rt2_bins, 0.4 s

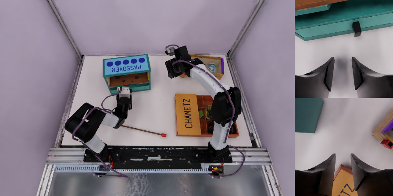R 453 -93 166, 57 33 -76, 49 -87 -1, 34. L 341 197 37, 91 4 -42, 2 -100 -6, 38. Camera -159 29 954, 49 3 -87, 1 -100 -2

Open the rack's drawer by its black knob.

0 101 160 127 128 128 166 159 138 110 114 128 126 134 147
